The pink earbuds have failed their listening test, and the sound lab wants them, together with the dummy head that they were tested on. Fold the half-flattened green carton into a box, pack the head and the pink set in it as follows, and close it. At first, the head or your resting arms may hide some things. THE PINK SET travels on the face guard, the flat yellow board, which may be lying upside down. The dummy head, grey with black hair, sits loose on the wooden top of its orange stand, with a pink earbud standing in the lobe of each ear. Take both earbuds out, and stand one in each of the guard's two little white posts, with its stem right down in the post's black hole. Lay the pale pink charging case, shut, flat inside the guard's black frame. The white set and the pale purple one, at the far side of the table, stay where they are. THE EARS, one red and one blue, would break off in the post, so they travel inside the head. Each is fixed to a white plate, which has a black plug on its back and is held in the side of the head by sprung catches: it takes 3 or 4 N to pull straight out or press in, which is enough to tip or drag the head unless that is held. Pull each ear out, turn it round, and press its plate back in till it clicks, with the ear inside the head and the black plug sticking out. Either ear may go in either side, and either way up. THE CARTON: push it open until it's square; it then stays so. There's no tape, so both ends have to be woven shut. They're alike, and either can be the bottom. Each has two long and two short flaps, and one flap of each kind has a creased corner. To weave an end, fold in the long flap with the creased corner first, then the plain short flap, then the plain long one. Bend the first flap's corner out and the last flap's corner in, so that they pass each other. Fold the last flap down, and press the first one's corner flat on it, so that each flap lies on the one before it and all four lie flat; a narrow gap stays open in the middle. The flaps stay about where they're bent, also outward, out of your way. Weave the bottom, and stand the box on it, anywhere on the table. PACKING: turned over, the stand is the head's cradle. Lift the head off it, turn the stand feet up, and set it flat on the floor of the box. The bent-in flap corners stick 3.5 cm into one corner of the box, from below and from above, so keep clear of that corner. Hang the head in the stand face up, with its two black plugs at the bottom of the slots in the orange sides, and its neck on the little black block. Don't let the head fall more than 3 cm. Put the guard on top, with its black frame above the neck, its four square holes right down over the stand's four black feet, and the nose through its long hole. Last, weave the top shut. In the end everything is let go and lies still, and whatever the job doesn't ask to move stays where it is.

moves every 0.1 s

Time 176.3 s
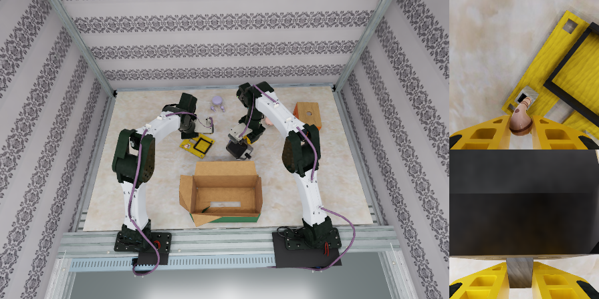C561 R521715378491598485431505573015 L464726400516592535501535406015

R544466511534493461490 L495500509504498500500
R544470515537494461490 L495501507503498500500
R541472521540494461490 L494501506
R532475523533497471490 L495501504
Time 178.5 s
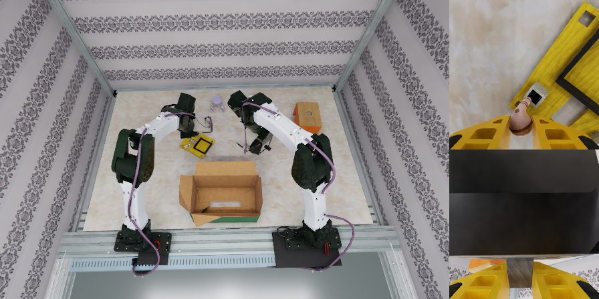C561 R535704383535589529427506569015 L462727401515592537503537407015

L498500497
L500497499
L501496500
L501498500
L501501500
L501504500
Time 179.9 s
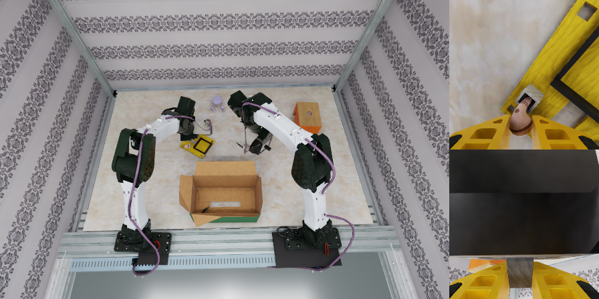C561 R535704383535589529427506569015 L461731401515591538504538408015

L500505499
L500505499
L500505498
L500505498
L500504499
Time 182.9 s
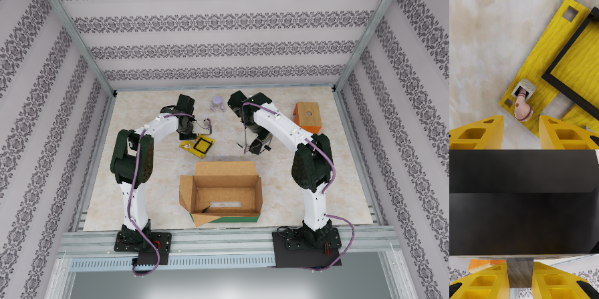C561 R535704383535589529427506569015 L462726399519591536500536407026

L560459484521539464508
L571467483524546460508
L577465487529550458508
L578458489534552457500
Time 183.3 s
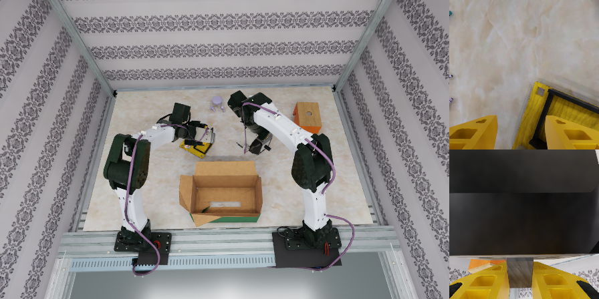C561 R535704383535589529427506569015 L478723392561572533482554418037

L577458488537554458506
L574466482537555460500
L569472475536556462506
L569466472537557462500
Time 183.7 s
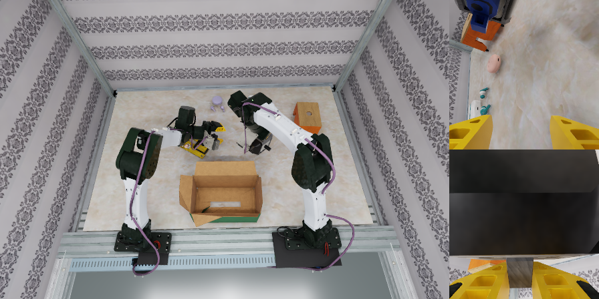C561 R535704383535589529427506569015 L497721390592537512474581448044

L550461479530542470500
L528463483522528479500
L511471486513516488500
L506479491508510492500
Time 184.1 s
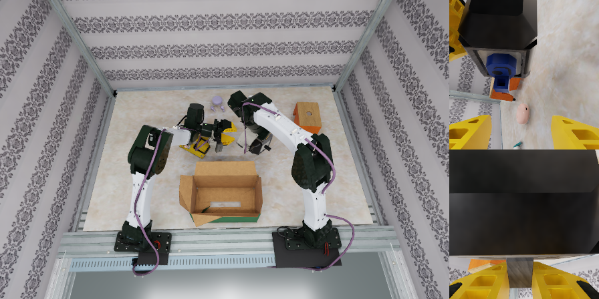C561 R535704383535589529427506569015 L506715387598520493479593471045

L505484494505507495500
L505487495504506496500
L504489496503504497500
L503493497501503498500
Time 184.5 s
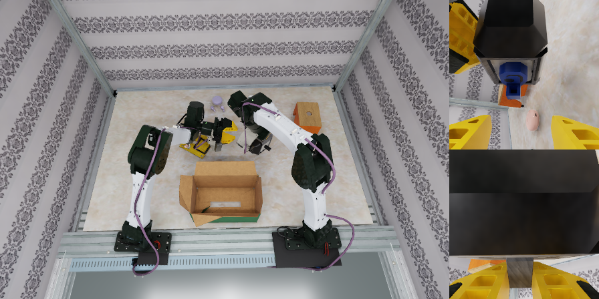C561 R535704383535589529427506569015 L506712386598516490481595476045

L501497498
hold
hold
hold
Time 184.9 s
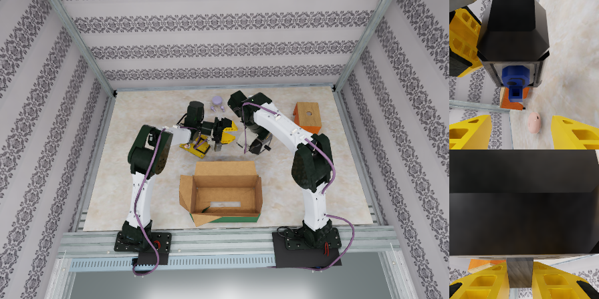C561 R535704383535589529427506569015 L506711386598516488482595476045

hold
L506499499
L512498498
L518497497499500501500
L521497497
L521501499498499502500
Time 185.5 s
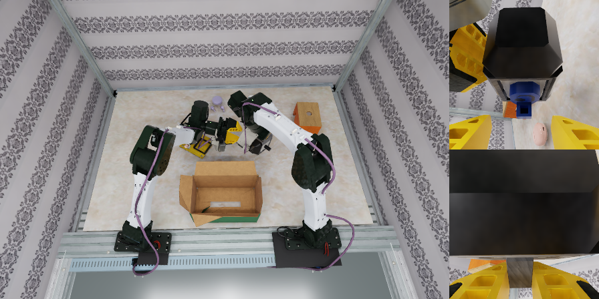C561 R535704383535589529427506569015 L511709384598515485482596477045

L518506501497497502500
L516509504497496503500
L513513505497495503500
L512513505497495503500
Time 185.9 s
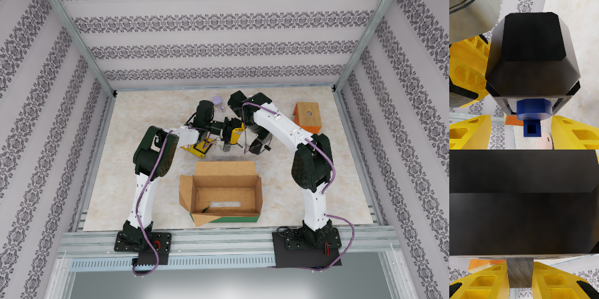C561 R535704383535589529427506569015 L516708382598515484482596478045

L508512505498495503500
L508512506498496502500
L509511506498496502500
L510512505498496502500
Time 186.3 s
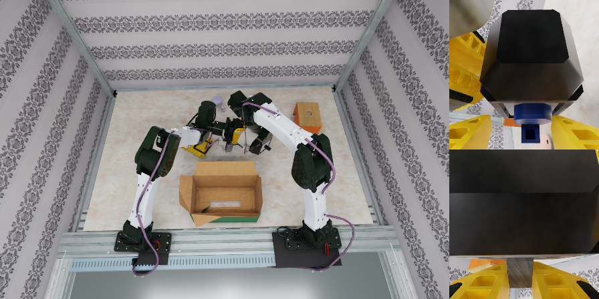C561 R535704383535589529428506569015 L518709382598515484482595476045

L510511504499496502500
L509510504499496502500
L509510504499496502500
R498500501 L508510504499496502500
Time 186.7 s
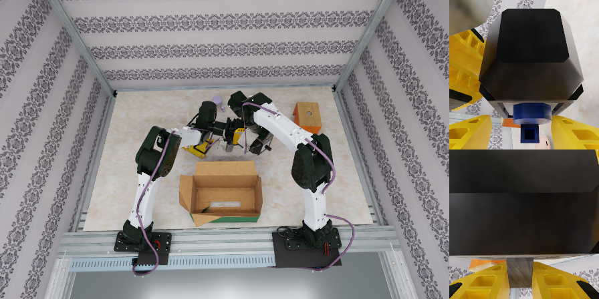C561 R535704382535589528428507569015 L518709382598515484482595476045

R498500501 L508510504500496502500
R498500501 L508510504500496502500
R498500501 L507510504500496502500
R498500501 L506509503500497502500
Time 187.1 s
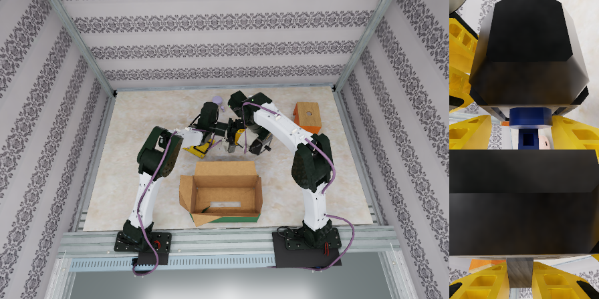C561 R535704382535590528428507569015 L521710383598516486481595476045

L501506503
R499499502 L498503503
L498501501
L498500501
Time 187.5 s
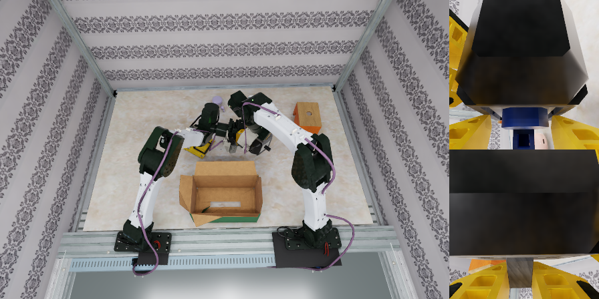C561 R535704382534590528428506569015 L521711383598517488481595476045

L497500500
L498500500
L498500500
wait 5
R500498501
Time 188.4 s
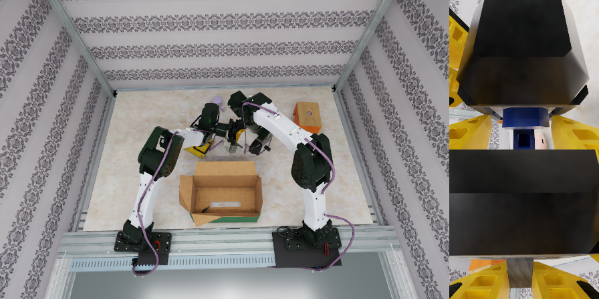C561 R535704382534590528428507569015 L521711383598517488480595475045

R500498501 L500500498500501500460
R500498501 L500500498500501500460
L500498498501501499471
L499498499500501499471
L500498499501501499471
L500498498
L500498498
R502499499499500499490 L498498501501500499490
R503499497 L496499504501499500490
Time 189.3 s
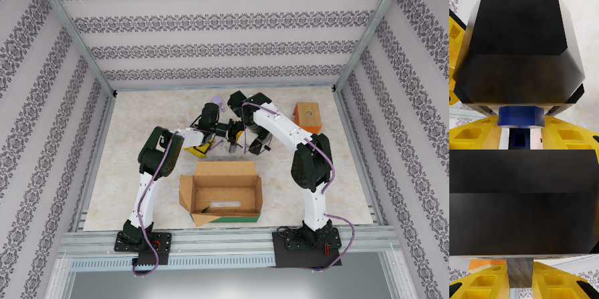C561 R535704383535589528427507569015 L521712383598517488480595475029

R505500496498500498490 L495499506501498500490
R507500494497500497490 L495500507
R508500493496500496490 L493500510501496500490
R510501492495500496490 L491500512501496501490
R511501490495500495490 L490501515501495501490
R513502488494500494490 L490502517501494501490
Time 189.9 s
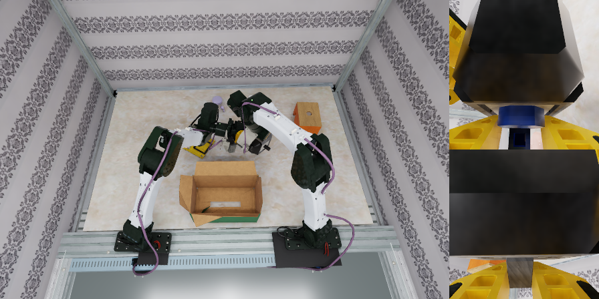C561 R534704383534589529427506568015 L520711384598517487481595475029

R513502488494500494490 L482502521500497501490
R514502488494500494490 L474502525500501500490
R508502494497500497490 L466503532
R503501499499501500490 L462503535
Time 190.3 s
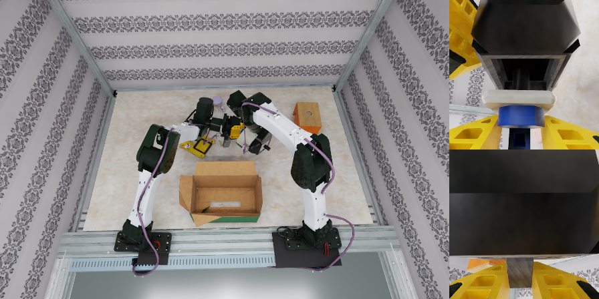C561 R534704383534589529427506568015 L513710391598515487482596477029

R502501500 L449508511490493505490
R502501499 L438514487480489509490
R502502499 L423515470471484512490
R503503498 L416499468471480512490
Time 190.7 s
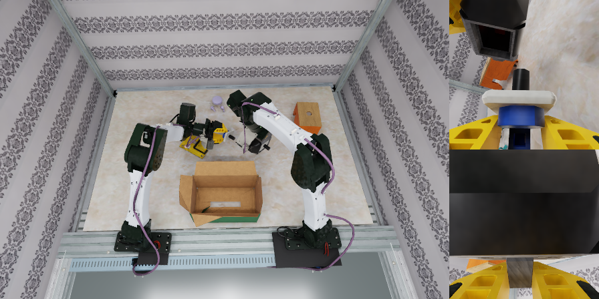C561 R534703383534589529427505568015 L493718388598521494478586453029

R503502498 L415487471473477510490
R503503498 L416490470472475510490
R503503498 L417501467468473510490
R503502498 L417508464464472509490
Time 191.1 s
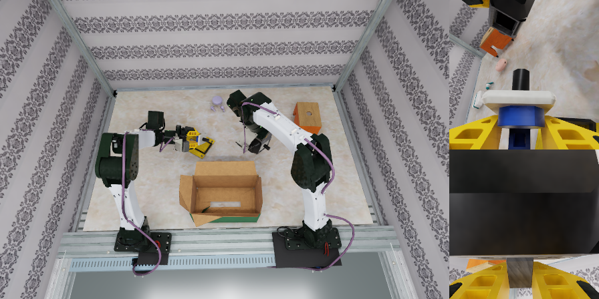C561 R534703383534589529427505568015 L466714381595528513489570430029

R503502498 L417510462462470506490
R503502498 L417509460461468504490
R502502498 L418509457460467500490
R502502497 L420509455459466497490
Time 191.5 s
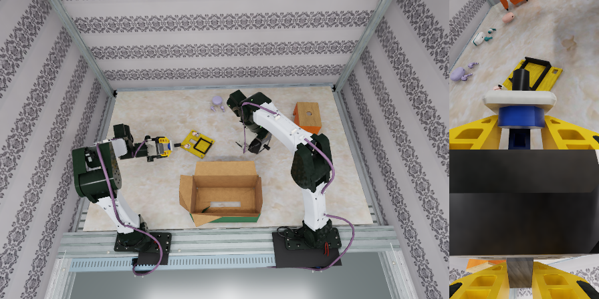C561 R534703383534589529427505568015 L437715374586536536518544412029

R501502497 L422510454459465493490
R501502497 L425510451459464489490
R501502497 L447516456466472489490
R501502497 L467522463472480489490
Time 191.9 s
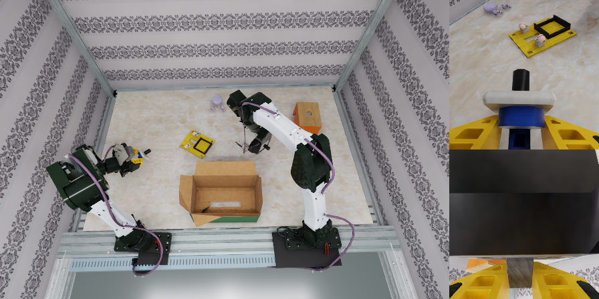C561 R534703383534589529427505568015 L409718365572542555554517417029

R501502497 L492532472480491491490
R501502498 L505541479484496493490
R501502498 L509538482487498494490
R501502498 L506528486491499498490
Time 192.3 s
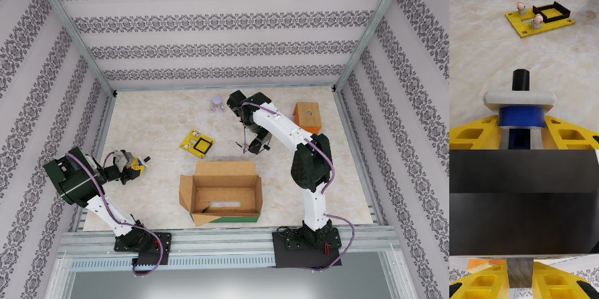C561 R534703383534589529427506568015 L409727361572543554558504419029

R501501498 L503516491494499499490
L503511490495499499490
L505509489494499499490
L505508488493499498490
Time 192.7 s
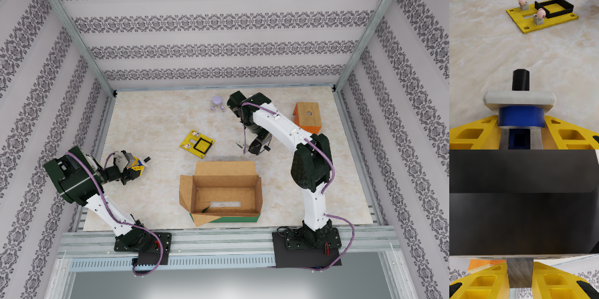C561 R534704382534590528427506568015 L408729362572544554558506419029

L506508488493499498490
L505508488493499498490
L505506489493499498490
L502504493495500499490
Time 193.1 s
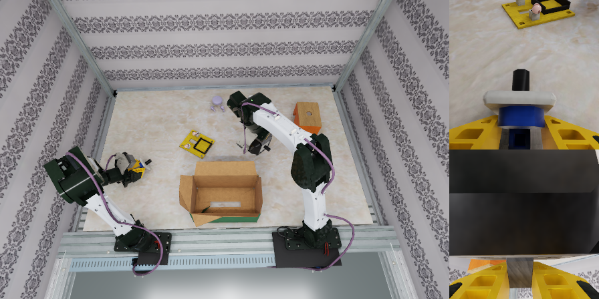C561 R534704382534590528427507568015 L409730360572545553558502419029

L502501496497500499490
L502500497
L502500498
L501499498
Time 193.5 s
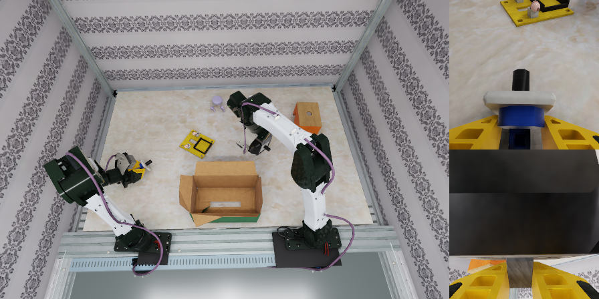C561 R534704382534590528427507568015 L409731359572546552558500419029

hold
hold
hold
hold
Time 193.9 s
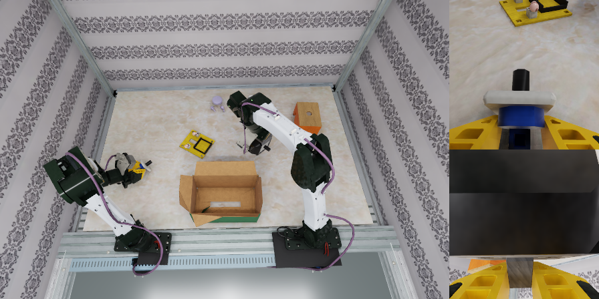C561 R534704382534590528427507568015 L409731359572546552559499419029

hold
L500500501501500500527
L500500501501500500527
L500500501501500500524
hold
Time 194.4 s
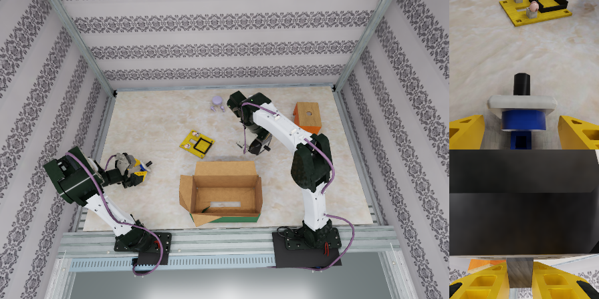C561 R534704382534590528427507568015 L409731359572546552559499419055

hold
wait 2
L495490497
L490480494
L486471491500500500500
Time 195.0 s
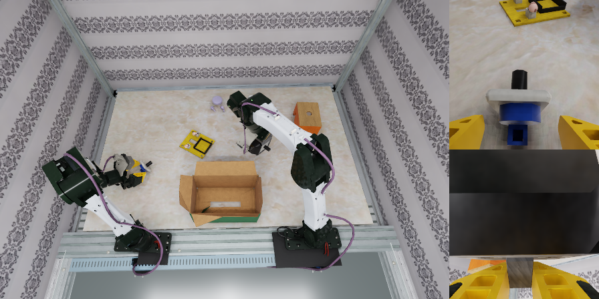C561 R534704382534590528427507568015 L408729357572545552559497420056

L484463492500501501500
L497464497480510507495
L510466501460517512495
L519472504445521523492
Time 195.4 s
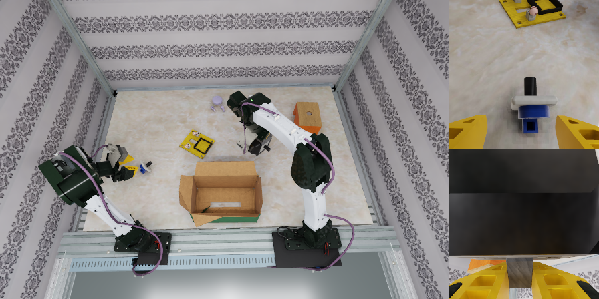C561 R534704382534590528427507568015 L405720361573558537552489415050

L525480498435519530495
L521494488433513542492
L514504484436508552495
L507510483450504565493
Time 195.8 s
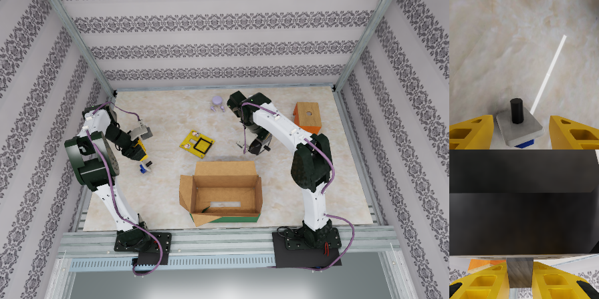C561 R534704382534590528427507568015 L417718367546587483543462418041

L501508487464504574495
L496508494482503580492
L492510504496504583494
L483505505503502562500
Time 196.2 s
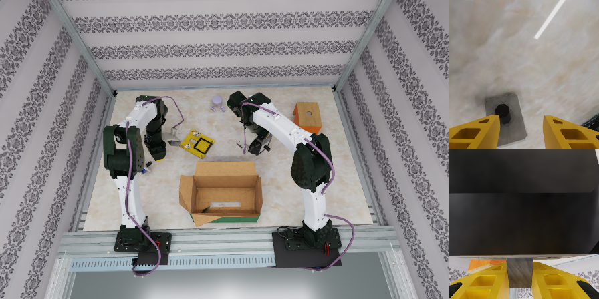C561 R534704382534590528427507568015 L426725365480590462554478419032

L477496507505499541500
L472488507506497524500
L475488505504497516500
L484489503503500512500
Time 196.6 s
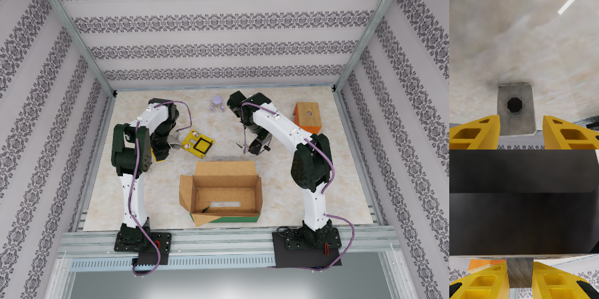C561 R534704382534590528427507568015 L422726366462585464559493420032

L488490502502501509500
L491491502501501507500
L494492502500501505500
L497494502
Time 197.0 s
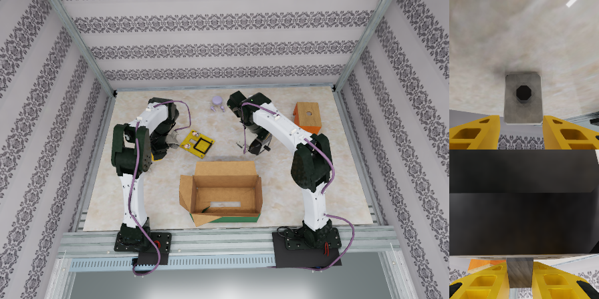C561 R534704382534590528427507568015 L419724367456583465559497420032

L499498501
hold
L501502499
L502502499
L501502500
L501502500
L501502499
L501502500
L501502500
hold
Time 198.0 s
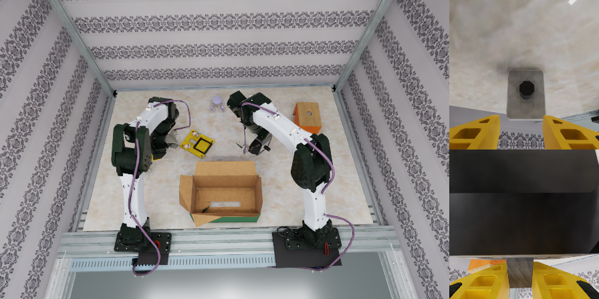C561 R534704382534590528427507568015 L419723367455582465559498419032

hold
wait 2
L499508496
L497514493502500499500
L497515493
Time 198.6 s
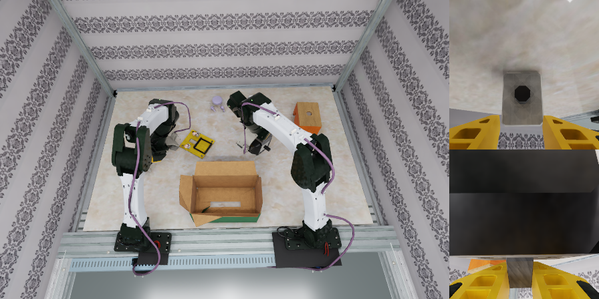C561 R534704382534590528427507568015 L418726365455581463559496420032

L496514495503500499500
L495510501506500498500
L494510501506500498500
L493507501506500498500
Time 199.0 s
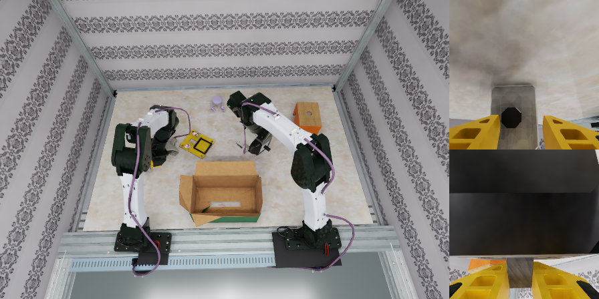C561 R534704382534590528427507568015 L417731362455580461559495420032

L494505503506500498500
L494503503506501498500
L494502503506501499500
L494502502506501499500
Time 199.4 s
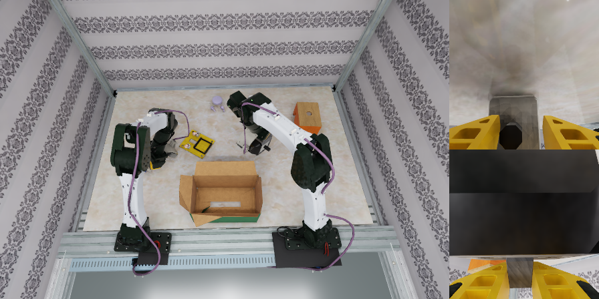C561 R534704382534590528427507568015 L416734362455581461560495420032

L495500503506500499500
L496497504506501499500
L496495505506501499500
L496494504506501499500
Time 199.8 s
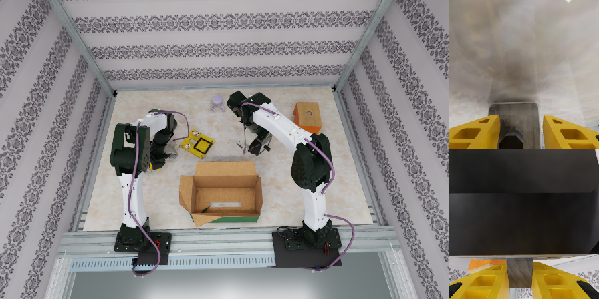C561 R534704382534590528427507568015 L416735362456581462559495420032

L496493503505500499500
L496493503505500499500
L497492504505500500500
L499494504504501500500
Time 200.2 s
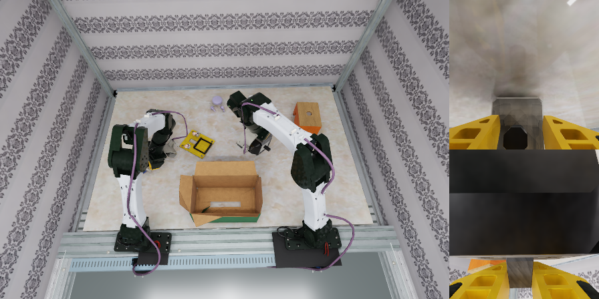C561 R534704382534590528427507568015 L415734362456583465560497420032

L500497502
hold
hold
hold
